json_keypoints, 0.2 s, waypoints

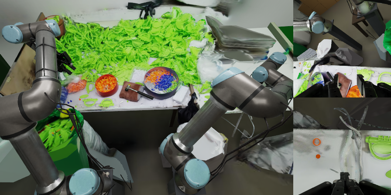R 509 -774 81, 0 0 -100, -1 100 0, 3. L 571 364 331, -36 -65 -67, -12 74 -66, 40. Camera -99 -35 1037, 54 -2 -84, -7 -100 -2
{"right": {"points": [509.0, -773.9, 201.0, 508.8, -785.7, 81.1, 508.7, -763.2, 81.0]}, "left": {"points": [614.0, 442.3, 410.8, 567.5, 385.9, 311.1, 574.7, 341.6, 350.8]}}

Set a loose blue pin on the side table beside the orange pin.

{"right": {"points": [483.6, -809.2, 192.8, 484.1, -819.2, 72.8, 484.1, -798.8, 72.9]}, "left": {"points": [614.0, 442.3, 410.9, 567.5, 385.7, 311.4, 574.6, 341.8, 350.6]}}
